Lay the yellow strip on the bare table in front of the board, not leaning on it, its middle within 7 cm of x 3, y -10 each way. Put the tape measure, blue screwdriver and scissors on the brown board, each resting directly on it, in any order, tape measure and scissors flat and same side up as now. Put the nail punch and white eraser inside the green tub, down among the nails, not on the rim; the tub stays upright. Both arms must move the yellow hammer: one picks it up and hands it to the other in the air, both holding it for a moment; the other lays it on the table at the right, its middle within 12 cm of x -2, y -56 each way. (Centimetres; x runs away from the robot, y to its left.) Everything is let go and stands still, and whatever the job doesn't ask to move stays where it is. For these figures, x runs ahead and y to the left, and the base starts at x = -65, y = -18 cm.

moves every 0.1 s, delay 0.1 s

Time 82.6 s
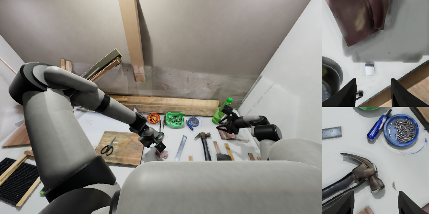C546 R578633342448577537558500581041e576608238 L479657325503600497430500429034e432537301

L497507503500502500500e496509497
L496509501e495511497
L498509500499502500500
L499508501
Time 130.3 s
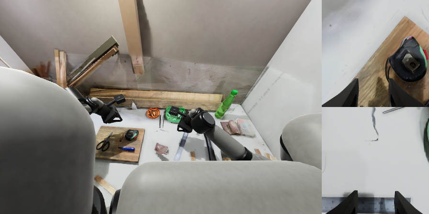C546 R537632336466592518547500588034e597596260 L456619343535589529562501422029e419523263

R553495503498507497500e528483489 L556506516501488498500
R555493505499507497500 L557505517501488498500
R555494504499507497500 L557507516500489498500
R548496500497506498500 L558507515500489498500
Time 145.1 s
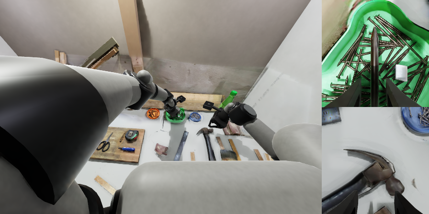C546 R574630339475595520561499579034e611588251 L529648374534591525559500420024e486543306

hold
hold
L500489500
L500480500
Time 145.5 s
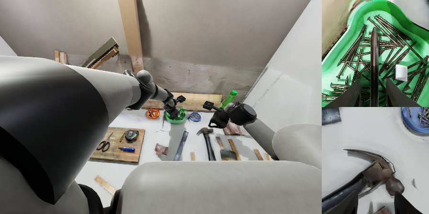C546 R574630339475595520561499579034e611588251 L529648374534591525559500419024e486541306

L499462502
L496450504
L495443506
L497442507
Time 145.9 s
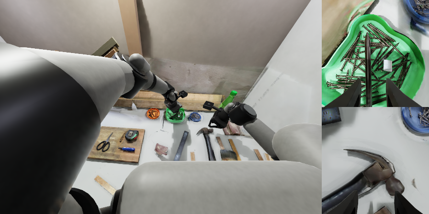C546 R574630339475595520561499579034e611588251 L530629373534591524558500419024e482529305

L498455504
L499467503e490480496
L499483501e492491498
L498494500
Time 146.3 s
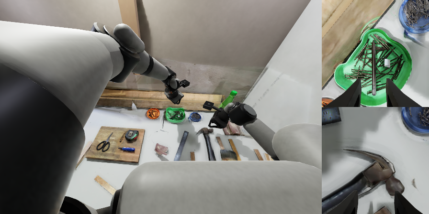C546 R574630339475595520561499579034e611588251 L530618374535590525558500419024e480521303

L496499500
L497500499
L497500499
L498499500
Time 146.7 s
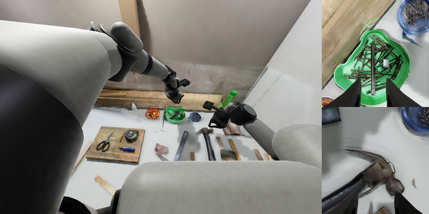C546 R574630339475595520561499579034e611588251 L530618374535590525559500419024e480520303

hold
hold
hold
hold
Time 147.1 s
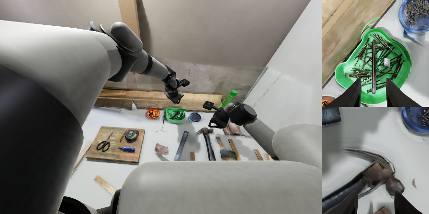C546 R574630339475595520561499579034e611588251 L529618374534590525559500419024e480520303

hold
hold
hold
hold
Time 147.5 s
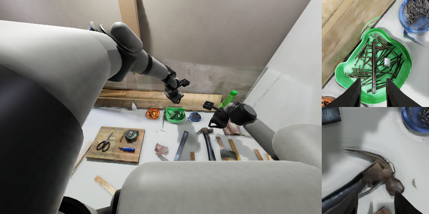C546 R574630339475595520561499579034e611588251 L529618374534591525559500419024e480520303

hold
hold
hold
hold
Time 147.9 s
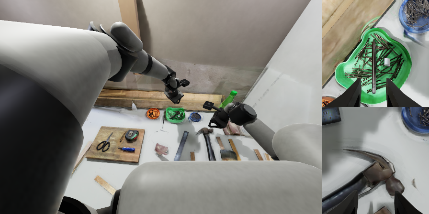C546 R574630339475595520561499579034e611588251 L529618374534591525559500419024e480520303

hold
hold
hold
hold
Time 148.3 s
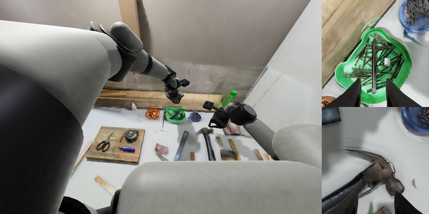C546 R574630339475595520561499579034e611588251 L529618374534591525559500419024e480520303

done
